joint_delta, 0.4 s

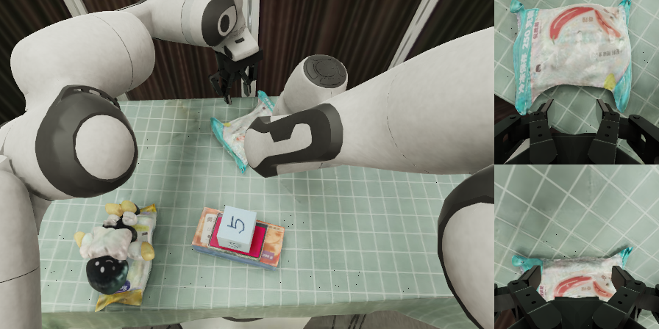R joints 6 23 12 -128 3 165 113, 571 -48 85, 21 16 -96, -59 81 1, 85. L joints 7 63 -34 -58 22 106 79, 720 59 86, -16 -12 -98, -58 82 0, 50. Camera 133 -2 756, 48 3 -88, 6 -100 0

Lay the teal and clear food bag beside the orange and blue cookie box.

R504504496504503504498501 L502509493511507495494501
